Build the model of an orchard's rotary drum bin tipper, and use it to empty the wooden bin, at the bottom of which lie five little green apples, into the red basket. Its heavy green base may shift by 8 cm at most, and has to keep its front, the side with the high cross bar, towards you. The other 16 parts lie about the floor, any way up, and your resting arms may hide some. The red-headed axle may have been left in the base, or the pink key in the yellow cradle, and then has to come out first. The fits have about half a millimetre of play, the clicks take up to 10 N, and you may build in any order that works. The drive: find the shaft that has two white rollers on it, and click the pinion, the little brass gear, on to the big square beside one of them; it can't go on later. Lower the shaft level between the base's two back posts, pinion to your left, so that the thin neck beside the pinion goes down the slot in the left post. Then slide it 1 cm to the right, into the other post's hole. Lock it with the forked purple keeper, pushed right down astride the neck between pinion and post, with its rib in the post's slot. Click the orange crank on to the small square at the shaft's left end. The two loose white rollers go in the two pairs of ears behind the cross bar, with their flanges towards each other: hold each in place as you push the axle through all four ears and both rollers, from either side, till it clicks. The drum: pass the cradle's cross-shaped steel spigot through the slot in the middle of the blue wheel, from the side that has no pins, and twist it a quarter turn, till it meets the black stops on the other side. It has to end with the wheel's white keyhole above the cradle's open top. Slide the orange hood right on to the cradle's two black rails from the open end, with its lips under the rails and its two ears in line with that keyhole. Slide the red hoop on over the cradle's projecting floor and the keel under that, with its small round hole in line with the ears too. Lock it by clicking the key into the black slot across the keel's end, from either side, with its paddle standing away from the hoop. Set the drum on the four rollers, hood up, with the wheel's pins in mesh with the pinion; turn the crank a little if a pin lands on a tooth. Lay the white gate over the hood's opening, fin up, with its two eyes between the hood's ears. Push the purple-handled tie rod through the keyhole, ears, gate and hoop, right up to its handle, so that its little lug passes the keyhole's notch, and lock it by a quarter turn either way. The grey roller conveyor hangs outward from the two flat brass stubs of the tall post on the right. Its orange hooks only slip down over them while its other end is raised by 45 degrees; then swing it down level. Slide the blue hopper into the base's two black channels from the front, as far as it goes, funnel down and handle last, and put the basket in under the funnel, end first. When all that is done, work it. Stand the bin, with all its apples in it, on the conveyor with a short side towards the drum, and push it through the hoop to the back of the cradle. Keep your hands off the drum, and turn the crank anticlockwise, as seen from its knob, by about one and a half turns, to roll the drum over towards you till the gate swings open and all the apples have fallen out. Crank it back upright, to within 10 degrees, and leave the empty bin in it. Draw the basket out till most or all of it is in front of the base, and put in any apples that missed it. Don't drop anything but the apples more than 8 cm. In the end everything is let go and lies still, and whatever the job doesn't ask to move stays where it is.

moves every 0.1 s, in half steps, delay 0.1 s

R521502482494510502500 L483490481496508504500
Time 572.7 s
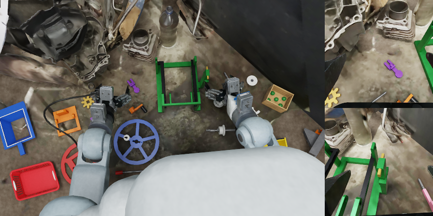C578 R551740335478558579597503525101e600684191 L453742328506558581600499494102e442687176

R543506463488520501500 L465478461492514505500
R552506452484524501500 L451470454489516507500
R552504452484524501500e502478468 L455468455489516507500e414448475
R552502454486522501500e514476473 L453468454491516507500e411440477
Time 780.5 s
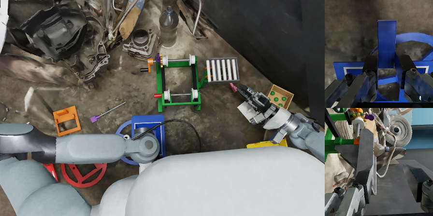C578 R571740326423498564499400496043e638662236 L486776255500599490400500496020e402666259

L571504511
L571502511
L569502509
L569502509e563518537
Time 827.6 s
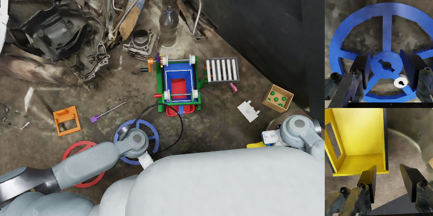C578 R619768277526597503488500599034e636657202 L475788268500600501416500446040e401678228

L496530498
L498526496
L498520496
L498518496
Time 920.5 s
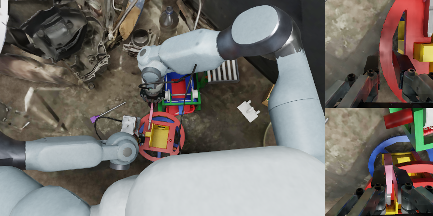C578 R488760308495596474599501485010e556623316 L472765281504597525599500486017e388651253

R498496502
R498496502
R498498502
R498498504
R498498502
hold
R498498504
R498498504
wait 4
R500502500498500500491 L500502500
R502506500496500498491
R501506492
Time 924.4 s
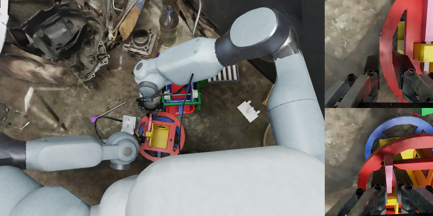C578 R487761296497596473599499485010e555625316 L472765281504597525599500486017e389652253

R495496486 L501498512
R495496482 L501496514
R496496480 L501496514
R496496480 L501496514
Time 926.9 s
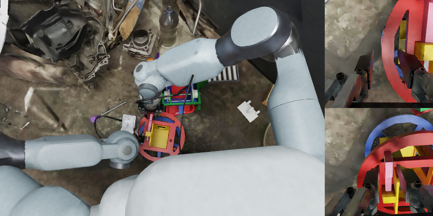C578 R487760296497597474599499484025e556624316 L471762281502597524599501486033e388650253

R501472508 L486470501506512494500
R501442514 L461482507511522491500
R499454514e496448504 L464490501506514496500
R513466509496508506500e522456504 L460496503506516496500
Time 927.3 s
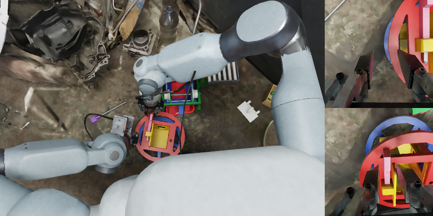C578 R487754298496597474599499483024e558620316 L467756282509595529597498478033e381641245

R533466509493518510500 L451498514513526491500e466442425
R551468512491528513500 L423508514513524493520e466436415
R552474500489530515500 L423512512511522493520
R555480488487530515493e591474491 L423514514511522493514
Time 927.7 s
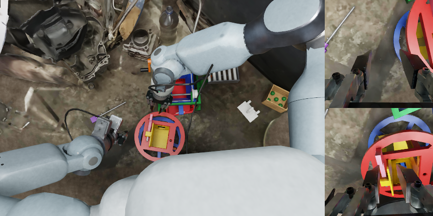C578 R493747300484594471595506469024e571613316 L458756285521591535592494460043e376631233

R555484484487530515493e583470484 L422516518510522495500
R560488478489530513495 L422522518510520495500
R560490474489532513500 L424524518512520495500
R555492466487532515500 L423530516510520495500
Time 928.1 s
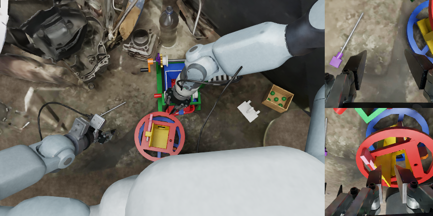C578 R504744298467589470584513447018e590609313 L445759289533586538583493444052e374624225

R553496464487532515500e575488468 L425534516510520495500
R551502458487530515500e565490469 L424538518510518497500
R555504458487530515500 L429542513508518497500
R549510458487532515500 L433546511508520495500
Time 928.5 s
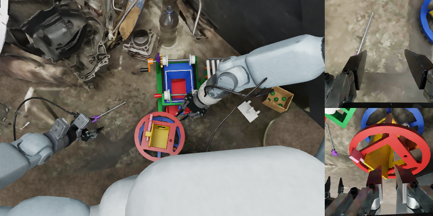C578 R514743293450582473567517428018e607609306 L432764292544581539573494432052e374625226

R546514451487532515500 L433550511510520497500
R538518449487530515500e549522464 L435556509510518497500
R536524451485532515500e538524469 L439560505508516497500e516558529
R530530450485532515500 L439564505506516498500e522566528
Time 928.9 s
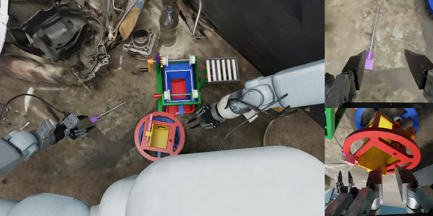C578 R523745286435573480546518413018e621614296 L423773295554575538562496421052e376633233

R530536450487532515500 L443562508508516499500
R522542453487532515500 L447564510508516497500
R517548457487532513500e509562481 L447566506506514498500
R509554459487532513500e497572486 L458544503504508502500
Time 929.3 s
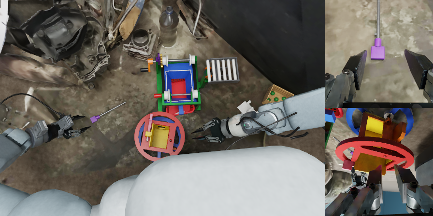C578 R527751277423563491522514404018e628624289 L415785297562570535551498414052e382647239

R503558458487530515500 L472516500e507522488
R493564461487530513500 L490502499e498506480
R488566469489528511500
R492540479493516508500
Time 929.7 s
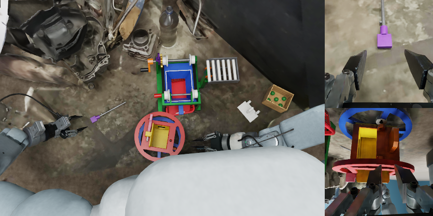C578 R526762271416555505499507400018e626640286 L411789298562570535549500413052e385654240

R491536483494512506500 L498500498
R483538493495516508500 L498500496
R481540485493514508500e492558467
R493526489496508504500e506534468 Le499504482
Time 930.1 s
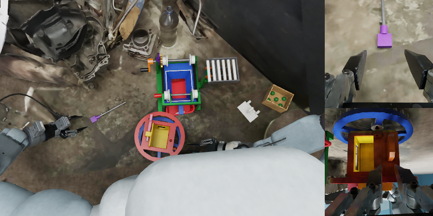C578 R522769268414550512488502401018e623651283 L411789298562570535549500413052e385654239

R490512497 Le500506480
R482506499
R480506496
R484504497e503512486
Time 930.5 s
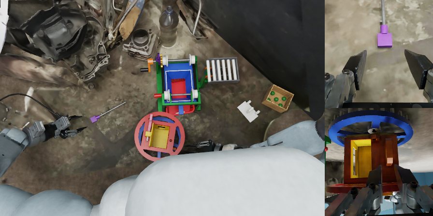C578 R520772267414549513485501401018e623655280 L411789298562570535549500413052e385654237

R486506495498502500500e507512483
R486504497
R486504495
R486502495 Le499506484
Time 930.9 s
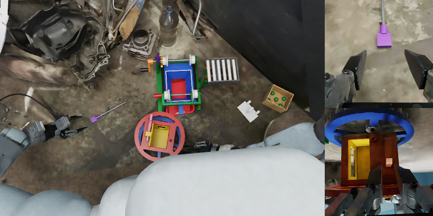C578 R517772267414549514484501401018e623657278 L411789297562570535549500413052e385655237

R492502495 Le499506484
R496502496e505506488 L500498504
R498502496e505506488
R502502496
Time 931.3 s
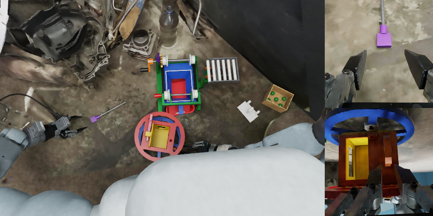C578 R515773267414549514484500401018e623658278 L411789297562570535549500413052e385655235

R500502496
R500502496
R500502496
R500502496
R500502496
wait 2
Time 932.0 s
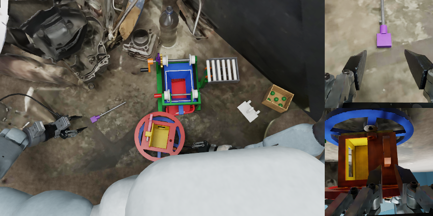C578 R515773267414549514484500401018e623659277 L411789297562570535549500413052e385655235

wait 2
R482512503500502502500
R467522506
R465520505
R475516508
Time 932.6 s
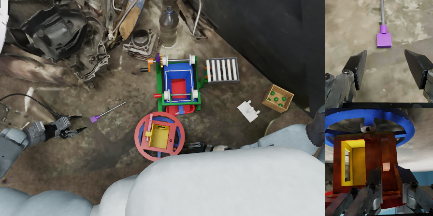C578 R512775267414549514484500401018e620661278 L411789297562570535549500413052e385655235

R481514507e493518489
R484512505e497516488
R488510505
R488508503
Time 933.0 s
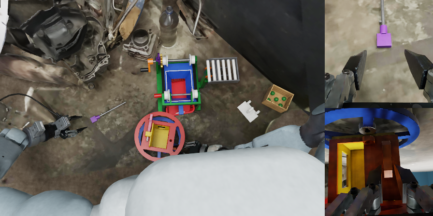C578 R507778268414549514484500401018e617665277 L411789297562570535549500413052e385655235

R490504503
R492506503
R490506503e499510490
R490506503e501510486
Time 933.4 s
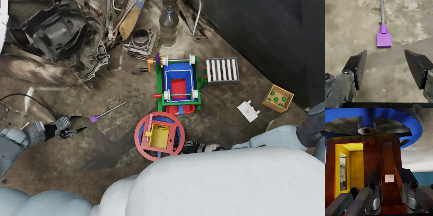C578 R505779268414549514484500401018e616666277 L411789297562570535549500413052e385655235

R496502502502502500481
R502502502502502498481
R502502500500500500490
R502502500500500500491
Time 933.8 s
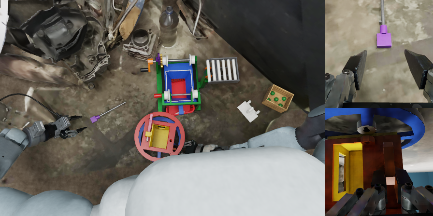C578 R503780269414548515483501401010e616668275 L411789297562570535549500413052e385655235

R504502500500500500491
hold
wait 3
L513516509
L525528514500498500500
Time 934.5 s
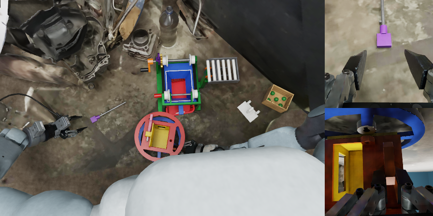C578 R504780269414548515483501401010e616668275 L411789298562570535549500413052e385656235

L527528516
L517524509
L509520509
L510518507e511520493
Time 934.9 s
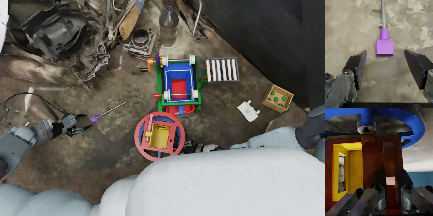C578 R504780269414548515483501401010e616668275 L416793300562570535550500413052e388660237

L508514507e509518491
L507512509
L504508504
L506510502
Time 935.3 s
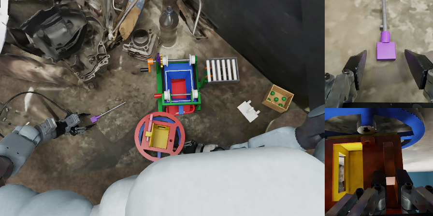C578 R504780269414548515483501401010e616668275 L419796302562570535550500413052e390663237

L506510504
L508510505
L502506502500498502460
L498502500500498502460e501504490
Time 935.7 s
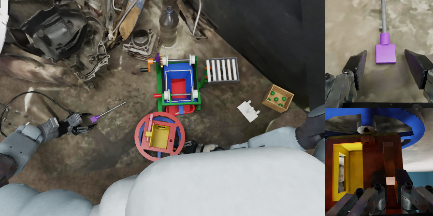C578 R504780269414548515483501401010e616668275 L420798302562570535550500413047e391665237

L502500498500500500460e503506490
L502500500500500498476
L500500502500500500476
L500500502500500500476
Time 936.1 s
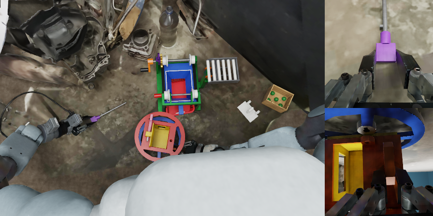C578 R504780269414548515483501401010e616668275 L420798302562571535550500413026e391665236

hold
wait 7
R500466500 L502470502
R500434500 L504440504502500500490
R491414489 L513440509516506503490
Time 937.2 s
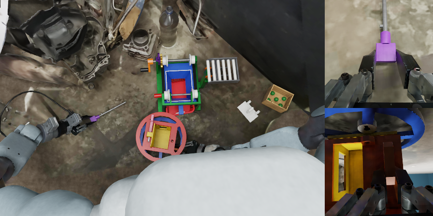C578 R506778268415551515483501401010e618665275 L419795302561571535550500414026e389662235

R474404476497502508491 L529456510526514506490
R466418475497500510491 L530474502518512505490
R470420496493504510491 L520480502514510505490
R475412518491510509491 L518478503518510505490e494492475
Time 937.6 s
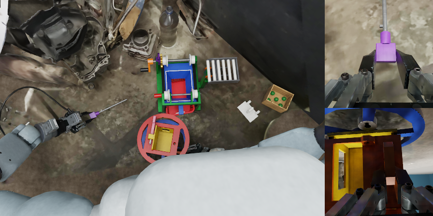C578 R508767264416552515481499402010e626658274 L422787305560569541544514411026e384655231

R472400526491512511491 L520474505520510505490e494494473
R467420516493506512491 L514482505514506503490
R469420518493506512491e511468509 L516482507514506503490
R474412524491508509491 L516478507518510505490
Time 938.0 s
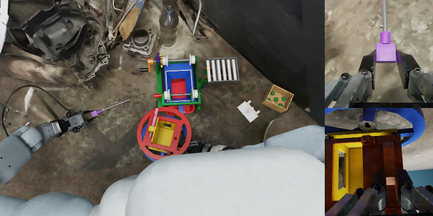C578 R507755268417552518474492404010e631651273 L424783306560566545538527411026e383654228

R474400528491510509491 L520474505519510507490
R473420516495506510491 L514482505514506505490
R473420518493506512491 L516482503512508503490
R476414526489510509491 L516478507518510505490
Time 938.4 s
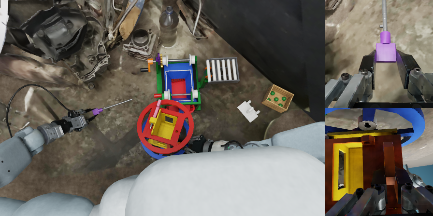C578 R507744271418553520467485407010e635643273 L427779308559564549531539413026e382652227

R475400536491512509491 L517474509522510506490
R470418524495506512491 L514484503514506503490
R472420522495506512491 L514482503514506505490
R478414528491510509491 L516476507519510507490
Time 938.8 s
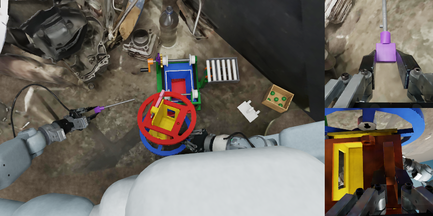C578 R507733276419554522460477411010e639636270 L429775310560560553524550417026e381651226

R477402536491512509491 L519472509519512507490
R473400534491512511491 L521468512523512508490
R475402534491512511491 L523462516531514510490e499498486
R477402536491512511491 L525464512531516510490
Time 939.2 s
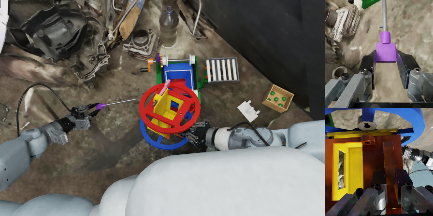C578 R508721282421556526451468419010e643629265 L432770312561554558512565425026e381649224

R477402538491512511491 L525462514531516510490
R479404541491512511491 L523460516531514512490
R479406543491512509491 L525460514531514512490
R481408545491514509491 L527460512531516510490
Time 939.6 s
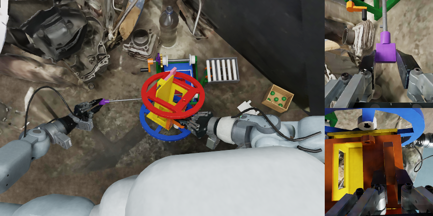C578 R508708290423557528443458430010e646623261 L437762315563546562498581442026e380649223

R481408545491514509491 L525462514531516510490
R484412547489514509491 L523462516533516511490
R484412549489514509491 L527460518533516511490
R486416551489516507491 L525460518531516512490
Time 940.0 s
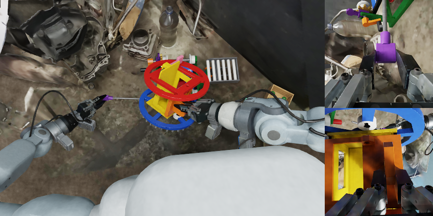C578 R508698297425559530436449442010e647619259 L441755318567538564486591461026e380649223

R488418553489516507491 L523460518533516513490
R488422555489516509491 L525458520533516511490
R489424559489518509491 L523462518531516510490
R495430566487520507491 L511476513520508505490
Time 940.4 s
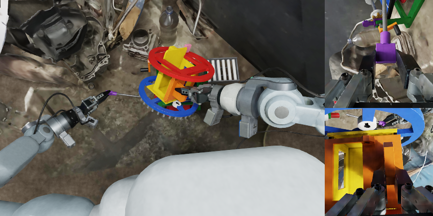C578 R509685308429562532430439462010e647616260 L447747321572528563473596489026e381650224

R495432566486520505491 L502492506506500500490
R495438570484522505491e485476535
R496440574483524507491
R498448576483526507491
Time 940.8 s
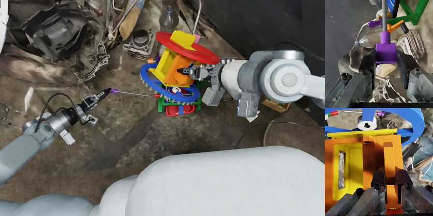C578 R510677319433567533427434486010e645613265 L448745322573526563471596494026e381650225

R500454576481526507491
R499462572481526507491
R501468572481526507491
R501476568479526506491
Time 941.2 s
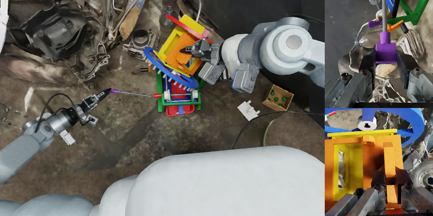C578 R512674331438572533428432513010e641611272 L448745322573526563471596494026e381650225

R501480566479528506491
R501488562479528506491
R500494558479526506491
R500504552479526506491
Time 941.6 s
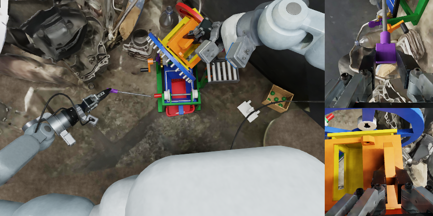C578 R514675342443576530435435540010e638610278 L448745322573526563472596494026e381651225

R500510548479528506491
R501518542478528504491
R499524538478526504491
R499532534477526506491
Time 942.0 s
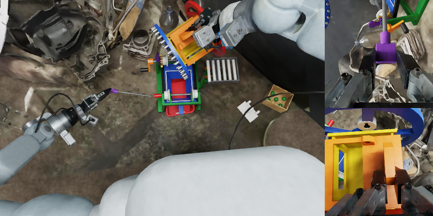C578 R517681349447581526447444564010e634611283 L448745322573525563472596494026e381651225

R500538528477526506491
R498546520477526506491
R497550516477526506491
R495556508478526504491e483516519
